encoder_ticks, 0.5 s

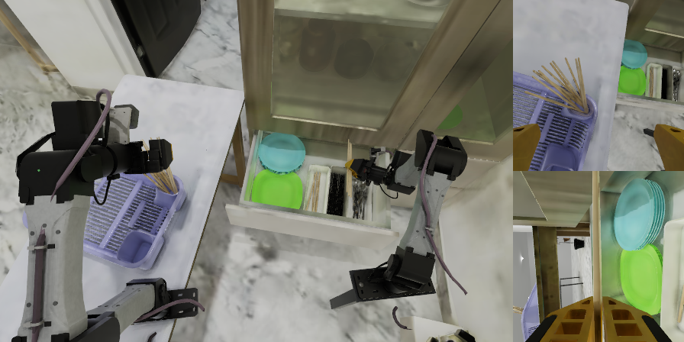R joints -24 154 63 38 -67 33, 428 -326 -125, 59 75 -30, -9 -31 -95, 3. L joints -3 69 89 -73 10 -1, 278 269 312, 59 -20 -78, -14 -98 14, 94. Camera -87 43 860, 47 -2 -88, -9 -100 -2
1778,3803,2769,2482,1287,2423,3,2013,2829,3061,1221,2162,2042,94

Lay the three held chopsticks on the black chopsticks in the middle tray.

1766,3817,2763,2472,1275,2409,0,2043,2795,3041,1206,2117,2084,94
